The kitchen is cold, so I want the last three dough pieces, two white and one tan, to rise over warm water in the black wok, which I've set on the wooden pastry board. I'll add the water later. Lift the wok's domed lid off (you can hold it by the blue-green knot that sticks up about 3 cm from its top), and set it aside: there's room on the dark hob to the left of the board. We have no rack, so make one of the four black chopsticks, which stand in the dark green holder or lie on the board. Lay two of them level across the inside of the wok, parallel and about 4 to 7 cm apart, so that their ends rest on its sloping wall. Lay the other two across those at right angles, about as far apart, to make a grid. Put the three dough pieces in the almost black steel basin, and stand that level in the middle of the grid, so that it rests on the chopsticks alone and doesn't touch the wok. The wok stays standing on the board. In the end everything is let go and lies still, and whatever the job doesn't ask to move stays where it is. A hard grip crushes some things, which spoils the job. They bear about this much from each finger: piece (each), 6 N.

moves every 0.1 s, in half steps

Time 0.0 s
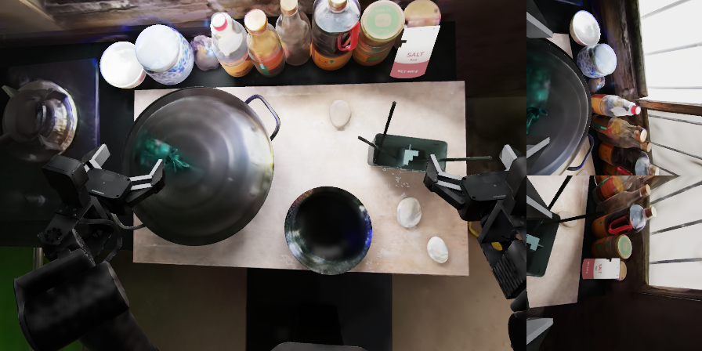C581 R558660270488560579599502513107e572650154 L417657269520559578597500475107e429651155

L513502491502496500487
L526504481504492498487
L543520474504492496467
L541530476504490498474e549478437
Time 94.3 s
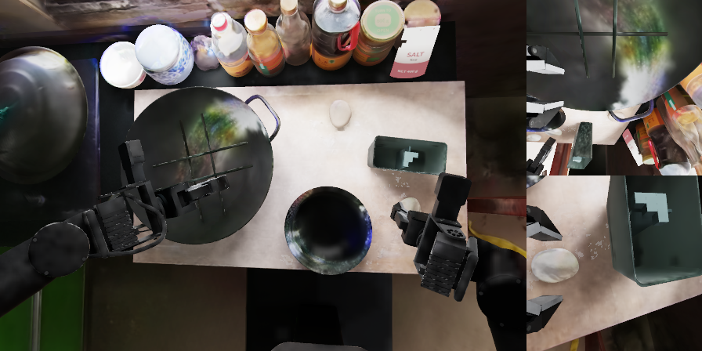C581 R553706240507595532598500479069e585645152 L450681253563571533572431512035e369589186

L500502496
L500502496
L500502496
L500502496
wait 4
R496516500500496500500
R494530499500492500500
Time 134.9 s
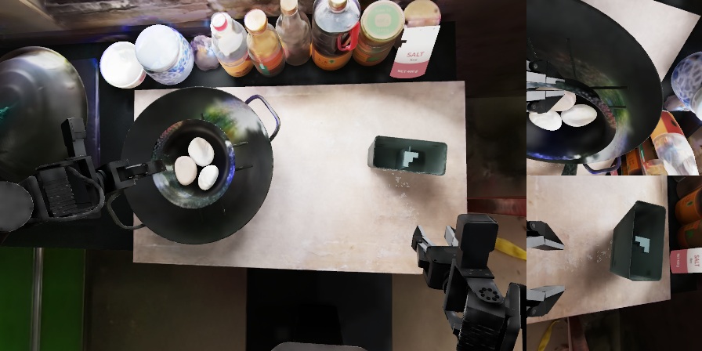C581 R555685231500588547600500500046e616620150 L413690263554579528578440516008e370590189

L498516500
L498512500
L498506498
L496504498
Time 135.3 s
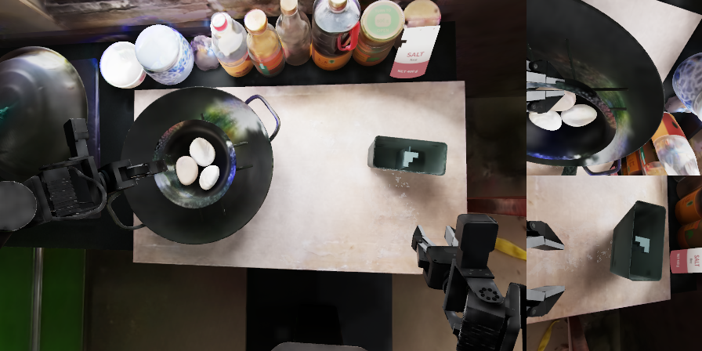C581 R555685231500588547600500500046e616620150 L413691263555579528578440516008e370590189

L496504500
L496504500
L496502498
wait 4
L500504500
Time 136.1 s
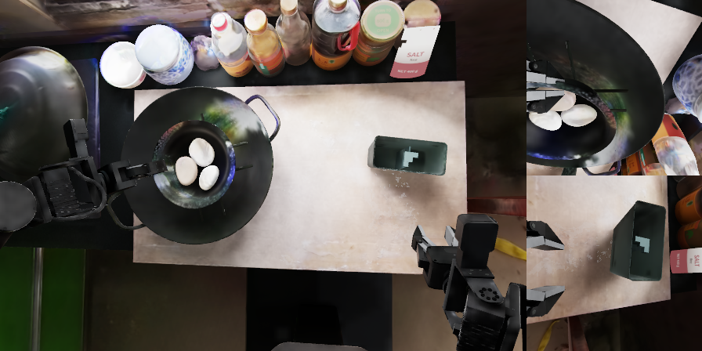C581 R555685231500588547600500500046e616620150 L413692263554579528578440517008e370590189

L498506500
L498506500
L498508500
L500508500
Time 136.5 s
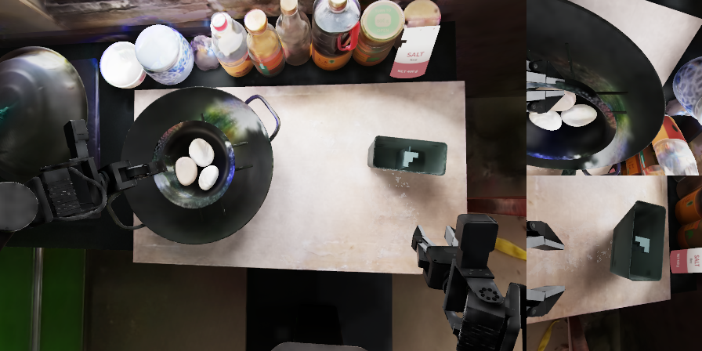C581 R555685231500588547600500500046e616620150 L412693262554579528578440517008e370591189

L500508500
L500506500500502500521
L500504500500502500521
L498504498500500502516
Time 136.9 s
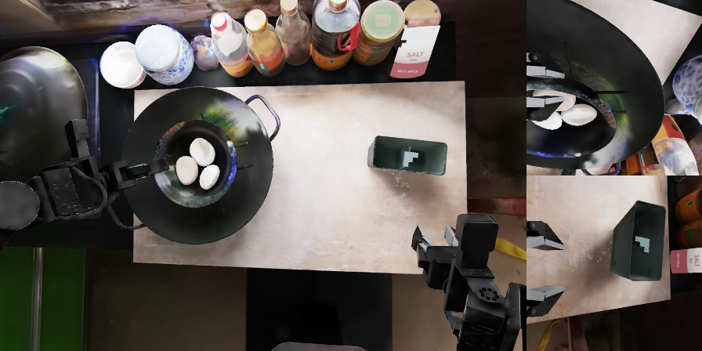C581 R555685231500588547600500500046e616620150 L413693263555579528578440517025e370591190

L498502498500500502505
L498502496
L498502498
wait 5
L487482493
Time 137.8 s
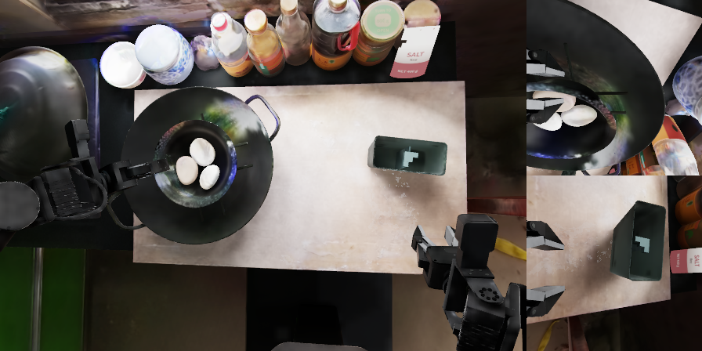C581 R555685231500588547600500500046e616620150 L412693262555579527578440517028e370590189

L473462485
L454438481502500500507
L442422480502500500507
L432418475502498500517
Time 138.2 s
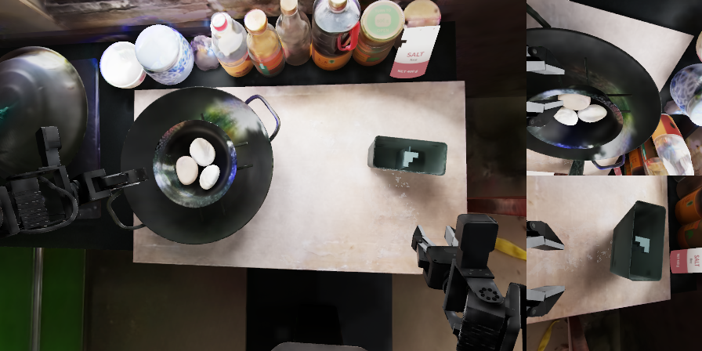C581 R555685231500588547600500500046e616620150 L403681256555579526578440517036e369583182

L430418473504498500514
L431420471502498500523
L431420471502498500517
L440434480504498502518
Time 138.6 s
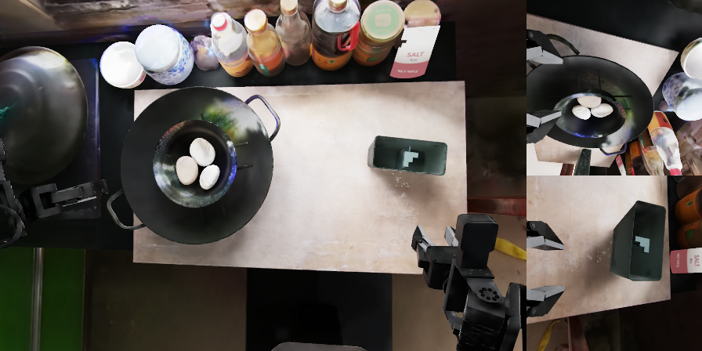C581 R555685231500588547600500500046e616620150 L390666249555579526578440517061e369574174

L450446483504498502511
L475468493502500500506
L490488503
L501496506
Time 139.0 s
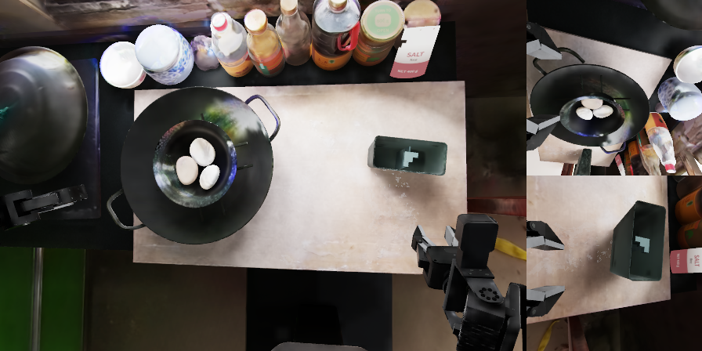C581 R555685231500588547600500500046e616620150 L385661247554580527579441517069e369571171

L502496504
L502496504
L502496504
L500496504
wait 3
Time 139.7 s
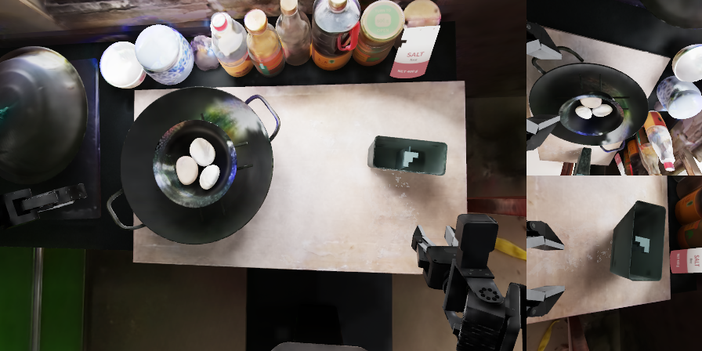C581 R555685231500588547600500500046e616620150 L385661247554579527578440517069e369571171

hold
hold
hold
hold
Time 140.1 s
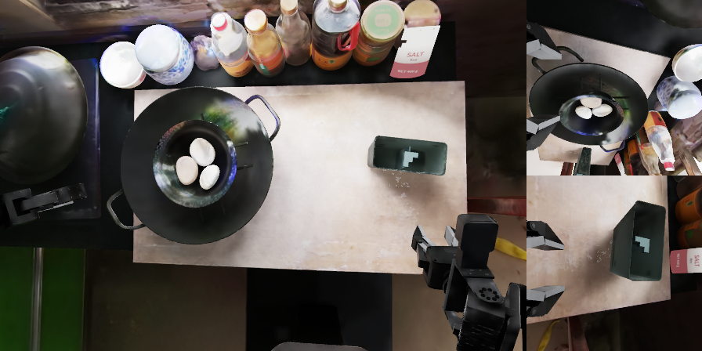C581 R555685231500588547600500500046e616620150 L385661247554579527578440517069e369571171

hold
hold
hold
hold
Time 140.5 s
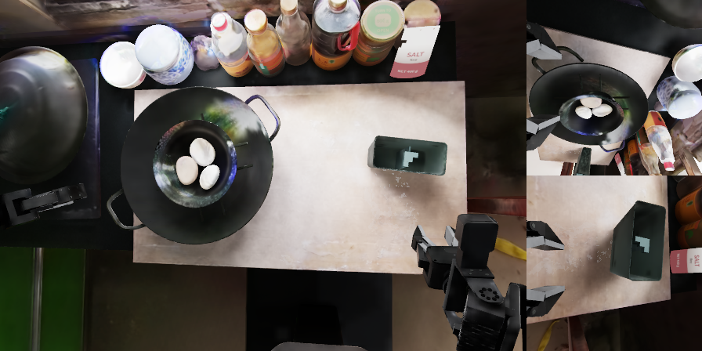C581 R555685231500588547600500500046e616620150 L385661247554579527578440517069e369571171

hold
hold
hold
hold
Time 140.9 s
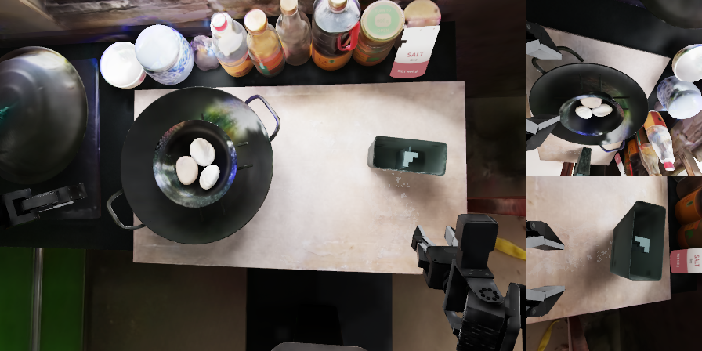C581 R555685231500588547600500500046e616620150 L385661247554579527578440517069e369571171

done
